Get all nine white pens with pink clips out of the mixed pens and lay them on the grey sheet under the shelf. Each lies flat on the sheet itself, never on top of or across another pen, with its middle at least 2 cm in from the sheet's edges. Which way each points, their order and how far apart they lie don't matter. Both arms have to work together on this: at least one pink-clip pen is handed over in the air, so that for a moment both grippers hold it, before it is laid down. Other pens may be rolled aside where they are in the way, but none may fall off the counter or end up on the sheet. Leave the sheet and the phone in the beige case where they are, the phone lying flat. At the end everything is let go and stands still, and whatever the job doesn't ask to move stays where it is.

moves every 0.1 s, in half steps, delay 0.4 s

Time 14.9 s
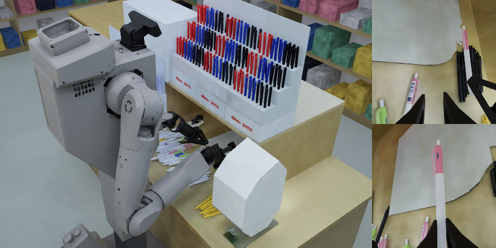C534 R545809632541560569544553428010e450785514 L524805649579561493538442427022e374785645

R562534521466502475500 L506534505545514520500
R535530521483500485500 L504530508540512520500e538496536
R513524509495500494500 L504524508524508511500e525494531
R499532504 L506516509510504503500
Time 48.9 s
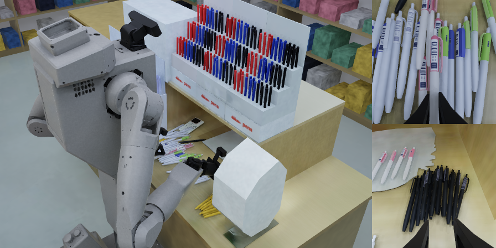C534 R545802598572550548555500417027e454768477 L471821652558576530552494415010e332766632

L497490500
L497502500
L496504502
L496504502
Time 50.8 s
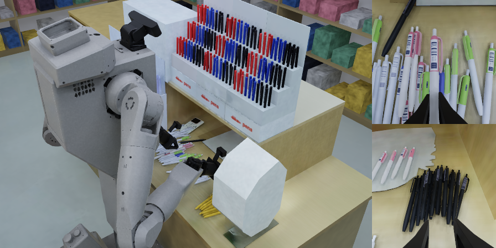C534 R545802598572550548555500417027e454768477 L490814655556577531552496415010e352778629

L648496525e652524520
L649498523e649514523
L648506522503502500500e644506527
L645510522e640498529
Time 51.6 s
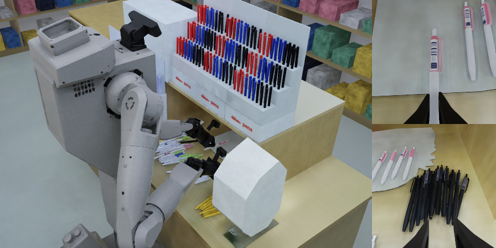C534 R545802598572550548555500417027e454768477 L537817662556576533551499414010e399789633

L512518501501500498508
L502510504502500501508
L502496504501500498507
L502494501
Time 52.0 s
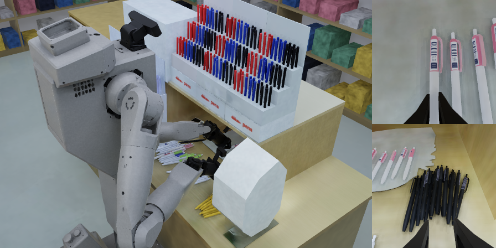C534 R545802598572550548555500417027e454768477 L555822665556576533551499414010e416788637

L502496501
L502496504
L503496502
hold
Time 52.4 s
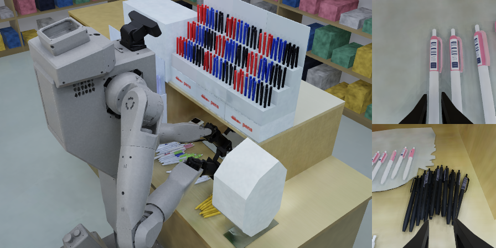C534 R545802598572550548555500417027e454768477 L556825665556576533551499414016e417788637

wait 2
L490476500
L482452501
L447438501500502500500
L416446503
L386466506
L376482506
L374492502499502504500e379498515
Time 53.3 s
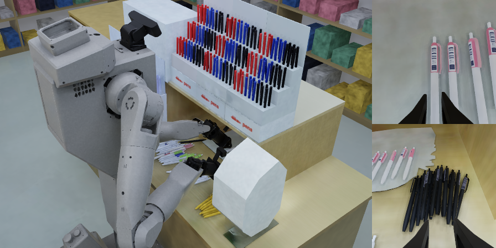C534 R545802598572550548555500417027e454768477 L554817664558575533550499414016e414788637

L374492502e376490523
L372498508
L371500509500502503500
L373510503
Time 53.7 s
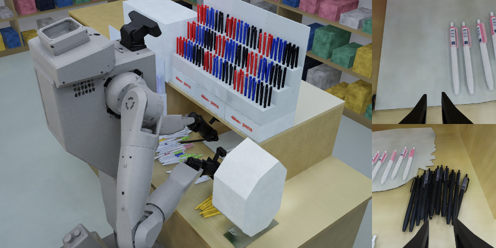C534 R545802598572550548555500417027e454768477 L535809665558575532550498413016e397789637

L373514503
L383530503
L390544501e382442542
L428556499e425456541
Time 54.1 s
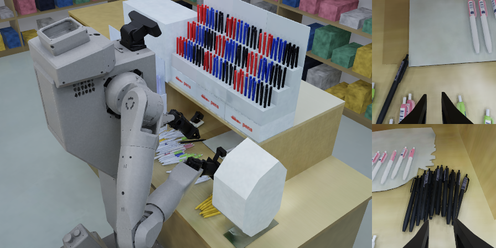C534 R545802598572550548555500417027e454768477 L512807667558575531549499413016e374786641

L460556503e461472533
L486534505
L497514500
hold
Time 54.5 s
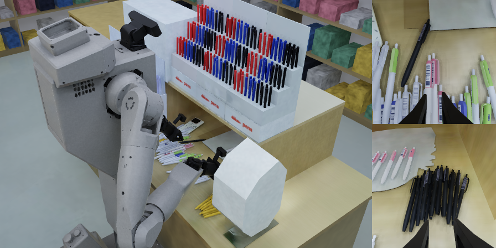C534 R545802598572550548555500417027e454768477 L492812667558576531549498413016e353778645

hold
L500508497
L501516496
L501524496
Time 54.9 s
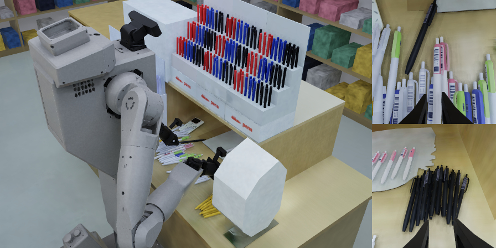C534 R545802598572550548555500417027e454768477 L488818668557576531549499413016e349775649

L498530499
L500524503
L502520501
L503510502502502501491
L502504501502502501491e502498511
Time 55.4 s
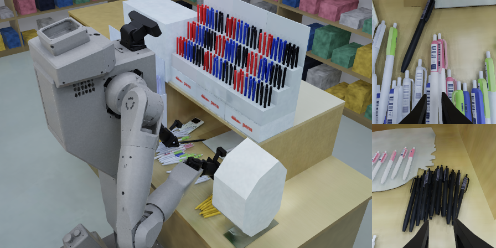C534 R545802598572550548555500417027e454768477 L488820667557576531548499413016e349775649

L499502504502500501495
L499500504
L498492503
L498484503
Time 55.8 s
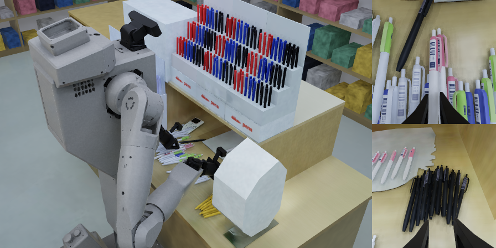C534 R545802598572550548555500417027e454768477 L489824667557576531548499412011e349775649

L500470500
L500460503
L500454503
L499454502
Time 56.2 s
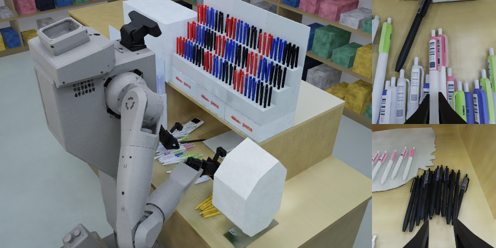C534 R545802598572550548555500417027e454768477 L489823666557576531548499412010e349775650

L498474499
L498492499
hold
L497502500
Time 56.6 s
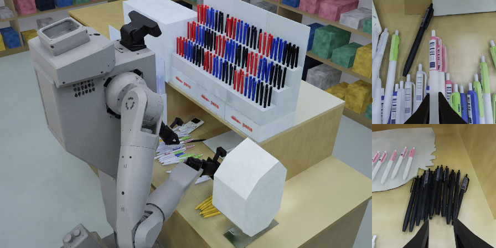C534 R545802598572550548555500417027e454768477 L489816667557576531548500412010e349775650

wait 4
L527500500
L553500502500500497500
L594494504
L620488506502498494500
L635486505502498494500
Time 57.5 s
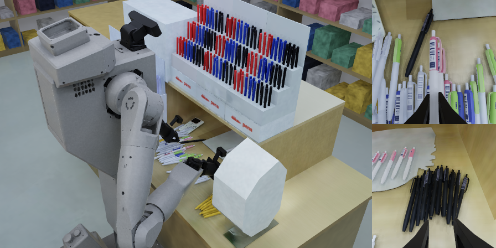C534 R545802598572550548555500417027e454768477 L489814667557576531548500412010e351776649

L641486504502498494500
L638490508
L637494509
L636500508502500494500
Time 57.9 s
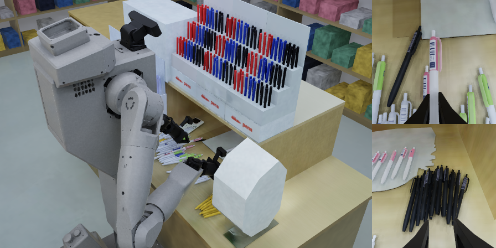C534 R545802598572550548555500417027e454768477 L501815668557576531548500412010e362781648

L635506505502500494500
L619520503
L604530504502498497500
L565534503
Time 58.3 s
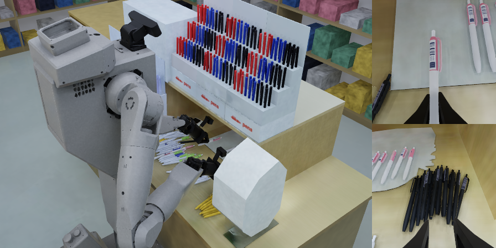C534 R545802598572550548555500417027e454768477 L530815669558575532549500413010e390788646

L534534501e531494513
L511520498500502500507
L502510507500502500507
L500498510501500498506
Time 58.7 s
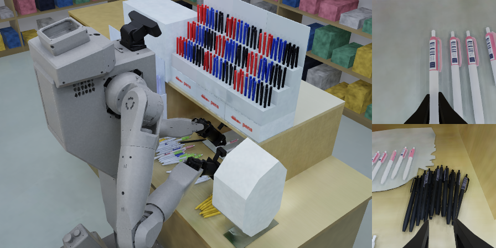C534 R545802598572550548555500417027e454768477 L551821670559573534550500414010e409787647

L501494508
L504494505
L503496502
L503496502
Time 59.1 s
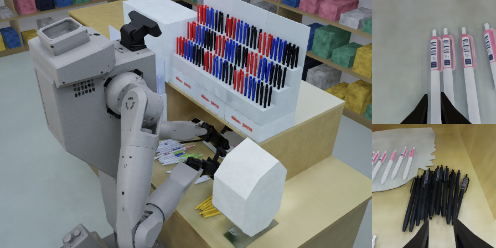C534 R545802598572550548555500417027e454768477 L553825668559573533550499413014e412787648

L503496502
hold
hold
hold
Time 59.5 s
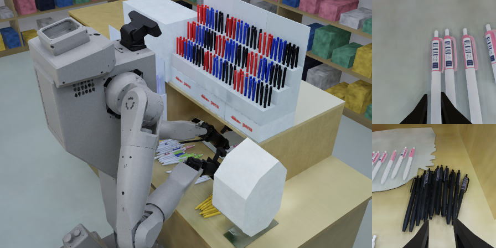C534 R545802598572550548555500417027e454768477 L553825668559573533550499413015e412787648

hold
hold
L492478501
L484458501
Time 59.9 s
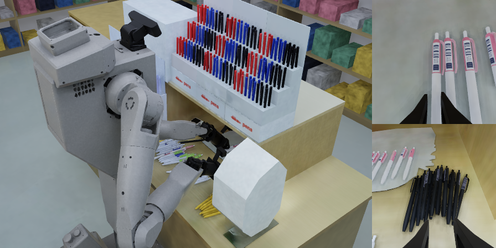C534 R545802598572550548555500417027e454768477 L553825669560573534550499413015e412787648

L453444503499500502509
L426446503498500503509
L397466501498502503506
L387482501499502504500
L380496501498500506500
L382500502498500506500
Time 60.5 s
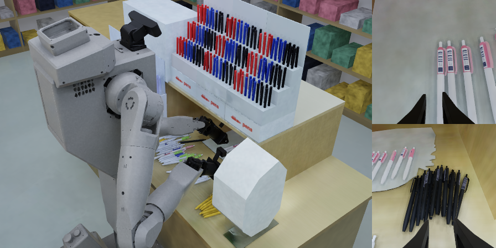C534 R545802598572550548555500417027e454768477 L549814670560572534550499413020e408787648

L383506501
L382512502498500506500
L393532503
L407548498e402466525
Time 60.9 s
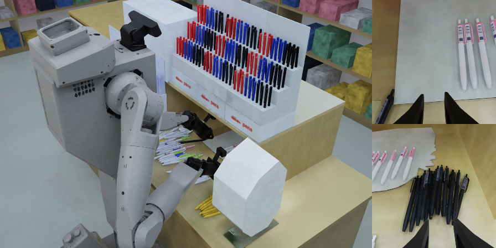C534 R545802598572550548555500417027e454768477 L529809671559574533550499413023e390787649

L442556497e437474528
L470554500
L493532500
L502508494
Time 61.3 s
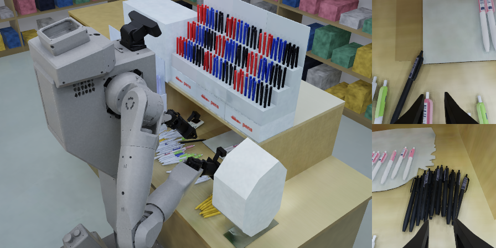C534 R545802598572550548555500417027e454768477 L511811673557575533551499414023e372784649

L502498497
hold
hold
hold
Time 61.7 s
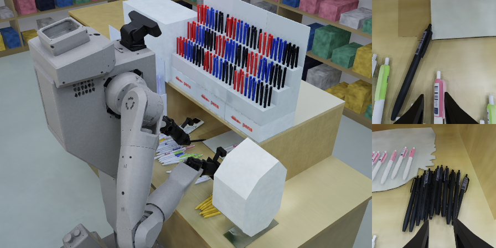C534 R545802598572550548555500417027e454768477 L502821673556576532550500414023e363780653

hold
L504508495
L502518494
L502526494
L501532496
L501528498
L500522500
L500512500500500500486
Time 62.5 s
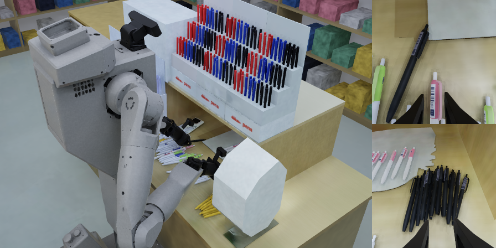C534 R545802598572550548555500417027e454768477 L503822672557576532550499413023e364781653

L498506499500500500486
L498502499500502500492
L498502499499502502495
L497494500499500502495
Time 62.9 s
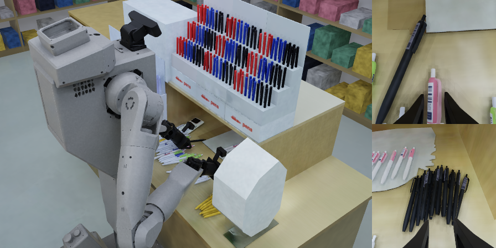C534 R545802598572550548555500417027e454768477 L503826672556576532550499413020e364781653

L499486502502500501495
L500472500500500500504
L499460502
L499454502
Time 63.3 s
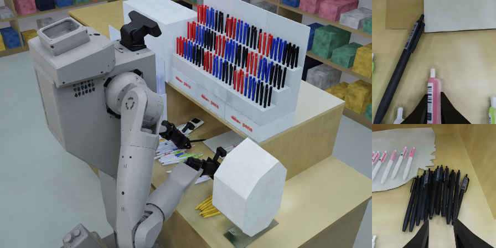C534 R545802598572550548555500417027e454768477 L504826671557576531550499413014e364781653

L498456499
L498476496
L497492498
L496504499
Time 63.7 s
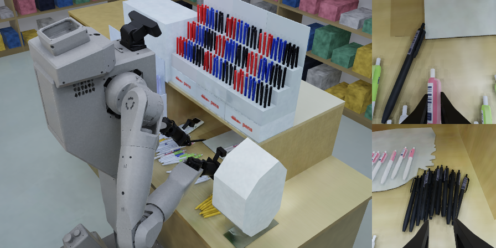C534 R545802598572550548555500417027e454768477 L504820671557576532549499413014e364781653

L494506501
L497504500
hold
hold
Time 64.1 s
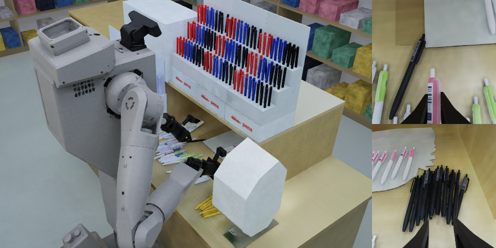C534 R545802598572550548555500417027e454768477 L504815671558575531549499413014e365781653

hold
hold
L522496504
L546494509
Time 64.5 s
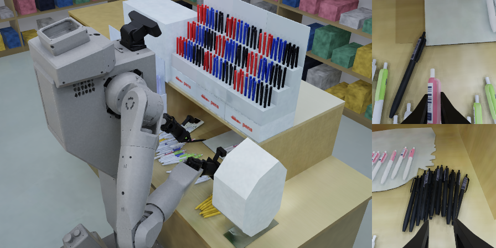C534 R545802598572550548555500417027e454768477 L504816671557576531549499413014e365781653

L585486516
L611476522
L625478520
L626480521
L626488521
L626492521e621496527
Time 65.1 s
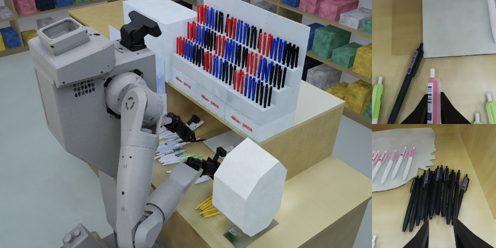C534 R545802598572550548555500417027e454768477 L512816674556577532550500413014e374784653

L625500520e619488531
L627504524
L609518528
L593528519
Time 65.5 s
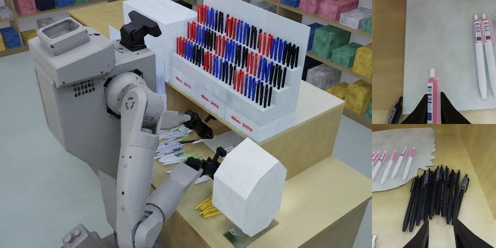C534 R545802598572550548555500417027e454768477 L535815678556577532550500413014e397786654

L555532506
L524536501
L508518499501500498514e504494515
L503506502503500500508e500494520
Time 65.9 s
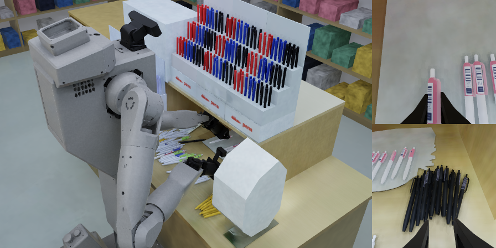C534 R545802598572550548555500417027e454768477 L556819682556576532550499414014e416784658

L501496508503500500504
L502492511
L502496504
L502496504
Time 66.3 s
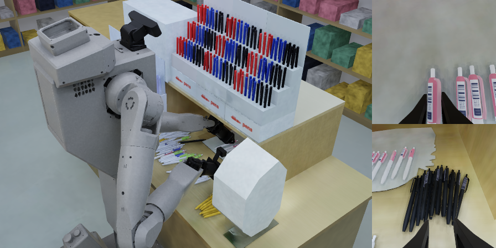C534 R545802598572550548555500417027e454768477 L561825681557576531550499413019e422782659

L503496502
L502496501
hold
hold
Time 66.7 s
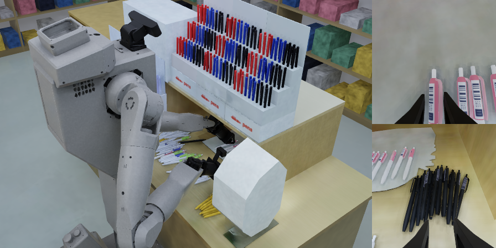C534 R545802598572550548555500417027e454768477 L561825681557576532550499413021e422782660

hold
L488480496
L474462491
L443452480
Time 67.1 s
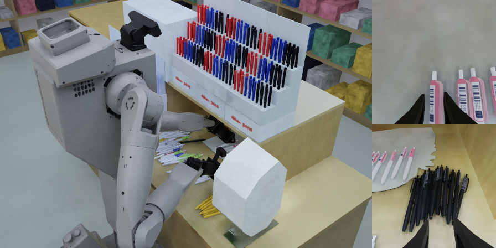C534 R545802598572550548555500417027e454768477 L561824682557576532550500413021e421782661

L411464469497500500500
L387482461496498502500
L381494459
L382496458497498500500e384508482
L382496458
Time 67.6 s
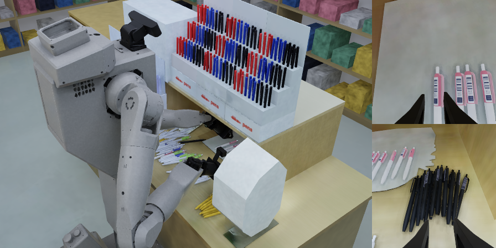C534 R545802598572550548555500417027e454768477 L555815680558575533550499413021e415783660

L383496463497498500500
L381500467
L381502462497498500500
L381504459497498500500e380480461
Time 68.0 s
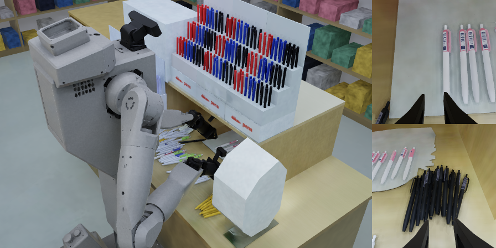C534 R545802598572550548555500417027e454768477 L534811672557575532551498414021e395786656

L380506461e380474454
L378506460497496500500e374464455
L371506449494498501500e366452459
L362510451494498501500e360440461
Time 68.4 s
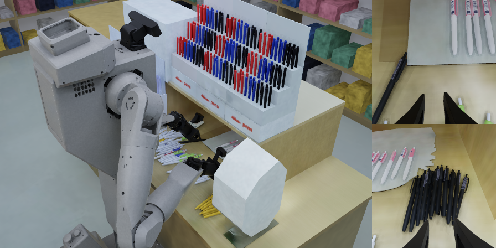C534 R545802598572550548555500417027e454768477 L512810666557575532552496415021e374783653

L356514456e356426463
L352516451e351414462
L353528446e357406462
L350540447e360398464
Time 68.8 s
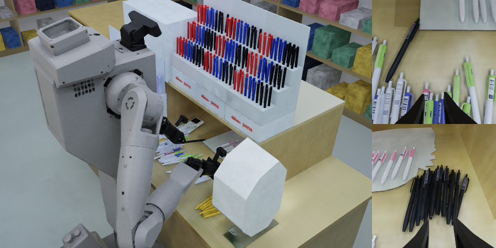C534 R545802598572550548555500417027e454768477 L496810661557575532554495416021e357779647

L382554455e393418466
L410564464e427442468
L443550476e457464478
L473528490
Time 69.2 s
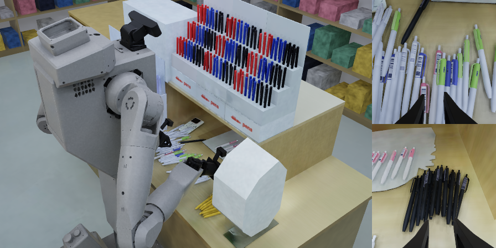C534 R545802598572550548555500417027e454768477 L476812655557575532555494417021e337769642

hold
L505494504
hold
hold
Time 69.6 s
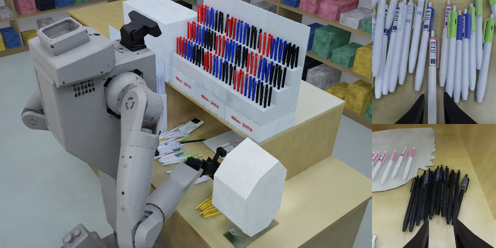C534 R545802598572550548555500417027e454768477 L462821650556577531555494416021e325760637

hold
L499508502
L499518502
L499528502
L499530502
L500524500e503506482
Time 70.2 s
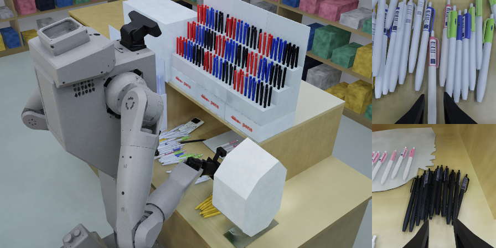C534 R545802598572550548555500417027e454768477 L463820650557576531555494417021e325760637

L500520497e503506480
L499514494499500502487
L496508495499500502487
L498502496500500500494
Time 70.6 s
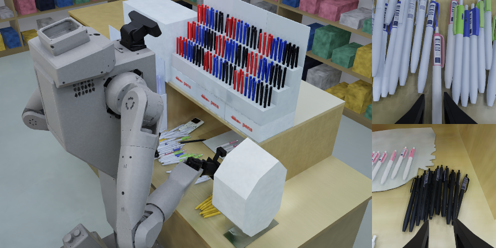C534 R545802598572550548555500417027e454768477 L463825651557576532555495416021e326760637

L498502496
L495494496
L495486496
L498472496
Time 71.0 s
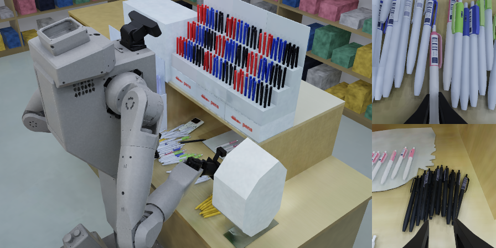C534 R545802598572550548555500417027e454768477 L463826651557576532555494417010e326761635

L500460500
L500456500e492494484
L498456499e493494480
L495476496
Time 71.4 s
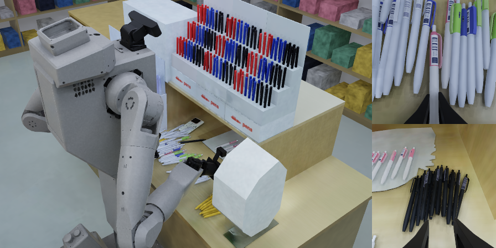C534 R545802598572550548555500417027e454768477 L463824650557576532555494416010e326761635

L499490494
L498502496
L497502498
hold
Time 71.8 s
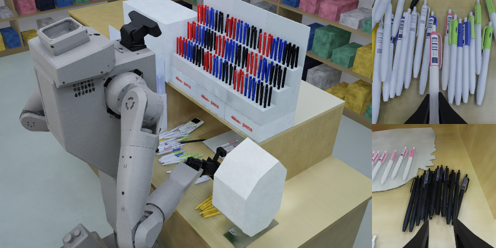C534 R545802598572550548555500417027e454768477 L463816651557575532554494416010e325760633

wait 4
L524498508
L548494516
L588488532501502498500
L610482544505502496500
L624484547e619584501
L632486550e631580505
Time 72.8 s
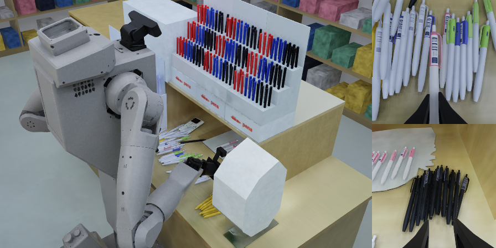C534 R545802598572550548555500417027e454768477 L464816651556577531554495416010e327761632

L639486548502502497500e639574513
L642486550e644566527
L647490554e649556538
L652492557504502498500e654548544
